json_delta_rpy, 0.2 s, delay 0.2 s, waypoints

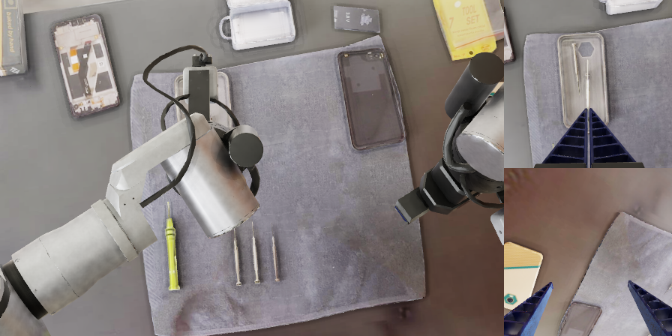R 338 -262 105, -13 1 -99, -40 91 6, 103. L 468 33 67, 43 -4 -90, -10 -99 -1, 5. Camera 155 20 1117, 25 -4 -97, -15 -99 0

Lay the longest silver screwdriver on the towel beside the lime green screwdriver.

{"right": {"position": {"x": 0.0, "y": 0.4, "z": 0.1}, "rotation": {"roll": -0.1, "pitch": 0.0, "yaw": 0.0}, "grip": 1.00}, "left": {"position": {"x": -116.9, "y": 27.1, "z": -1.9}, "rotation": {"roll": -0.4, "pitch": 0.4, "yaw": -2.5}, "grip": 0.00}}
